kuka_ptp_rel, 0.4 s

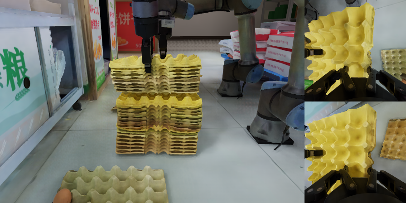R joints 119 -75 84 -112 -67 -147, 453 217 300, -1 43 -90, -1 -90 -43, 66. L joints 95 -86 89 -90 -105 6, 501 413 316, -2 -26 -97, 0 97 -26, 66. Camera 443 1166 453, 6 -94 -33, -100 -6 0

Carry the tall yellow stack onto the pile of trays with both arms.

R: PTP_REL {A1 0.15, A2 0.49, A3 1.68, A4 -2.21, A5 -0.04, A6 0.16}
R: GRIP(26.8)
L: PTP_REL {A1 0.14, A2 0.25, A3 2.11, A4 -2.31, A5 0.01, A6 0.14}
L: GRIP(26.0)
